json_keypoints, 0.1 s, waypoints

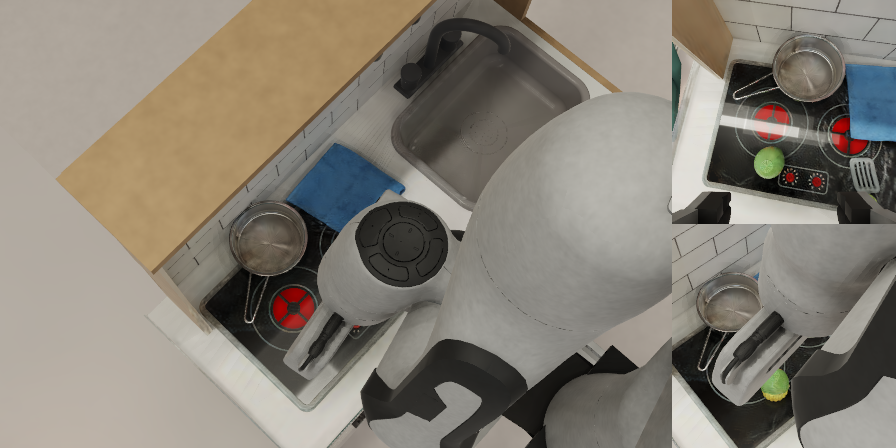R 313 98 133, 16 5 -99, 16 -99 -3, 59. Camera 181 251 1036, 21 -22 -95, -73 -68 0
{"arm": {"points": [293.7, 91.4, 251.7, 306.3, 136.7, 134.4, 319.1, 58.4, 132.4]}}

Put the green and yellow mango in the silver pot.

{"arm": {"points": [293.6, 110.2, 203.3, 306.9, 157.1, 86.7, 327.4, 80.4, 85.2]}}
